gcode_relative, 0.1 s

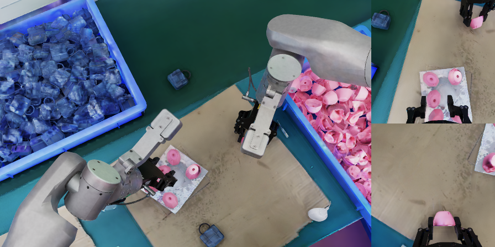R 368 -235 38, -24 30 -93, 74 67 3, 35. L 391 -29 60, 14 -50 -86, -92 -38 7, 37. Camera 169 26 1011, 29 -14 -95, -45 -89 0

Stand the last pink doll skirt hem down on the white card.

T1 G91 G1 X0.0 Y4.9 Z14.0 A3.3 B-0.1 C-2.8 S24.3
T2 G91 G1 X-1.4 Y-1.1 Z10.4 A-2.4 B1.7 C1.7 S37.8
